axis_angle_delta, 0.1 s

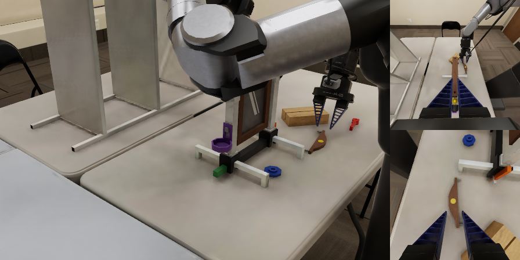R 273 -256 52, -9 53 -84, 98 18 1, 38. L 381 46 402, 0 -84 -54, -100 -1 2, 13. Camera -206 912 640, 58 -68 -45, -76 -65 0

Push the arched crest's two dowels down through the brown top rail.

right position: -0.3 -0.2 -0.4; rotation: -1.00 -0.03 -0.08 0.1; gripper: 3.9
left position: 0.0 0.0 0.0; rotation: -0.55 -0.83 -0.09 0.1; gripper: 1.3
